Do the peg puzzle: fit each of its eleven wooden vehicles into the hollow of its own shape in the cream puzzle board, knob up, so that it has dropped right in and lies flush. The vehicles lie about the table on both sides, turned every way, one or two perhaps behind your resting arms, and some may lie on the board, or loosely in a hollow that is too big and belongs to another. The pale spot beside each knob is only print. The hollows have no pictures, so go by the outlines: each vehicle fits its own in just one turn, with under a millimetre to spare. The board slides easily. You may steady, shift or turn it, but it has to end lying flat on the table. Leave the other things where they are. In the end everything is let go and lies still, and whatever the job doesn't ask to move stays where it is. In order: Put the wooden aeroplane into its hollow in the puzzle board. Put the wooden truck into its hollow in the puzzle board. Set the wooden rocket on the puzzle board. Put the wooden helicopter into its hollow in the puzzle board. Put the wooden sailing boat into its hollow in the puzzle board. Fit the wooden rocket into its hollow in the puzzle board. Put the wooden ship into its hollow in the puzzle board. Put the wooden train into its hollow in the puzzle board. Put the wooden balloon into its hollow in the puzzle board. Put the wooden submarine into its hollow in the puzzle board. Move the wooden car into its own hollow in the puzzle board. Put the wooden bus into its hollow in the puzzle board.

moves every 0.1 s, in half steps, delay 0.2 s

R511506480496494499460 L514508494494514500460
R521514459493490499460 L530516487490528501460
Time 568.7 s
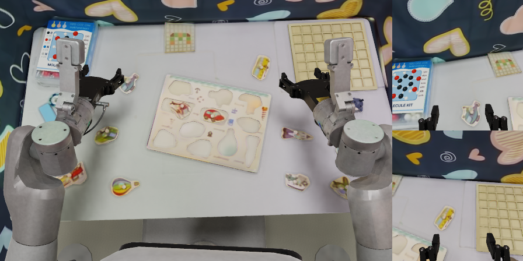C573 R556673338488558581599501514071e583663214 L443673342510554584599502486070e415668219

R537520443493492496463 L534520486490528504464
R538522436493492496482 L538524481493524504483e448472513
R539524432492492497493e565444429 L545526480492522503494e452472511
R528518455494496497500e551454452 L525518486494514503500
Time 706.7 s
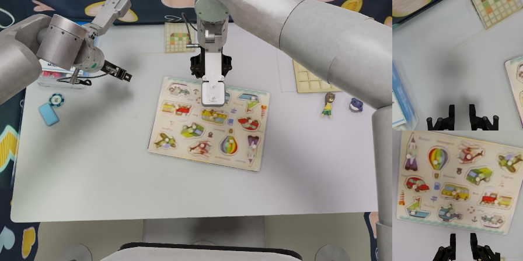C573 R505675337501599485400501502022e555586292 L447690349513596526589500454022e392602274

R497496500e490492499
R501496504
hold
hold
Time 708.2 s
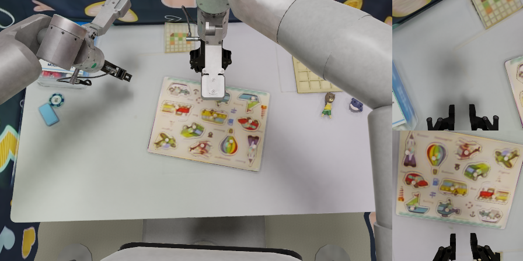C573 R504673339499599485400500502022e553585291 L447690349513596526589500454022e392602274

done
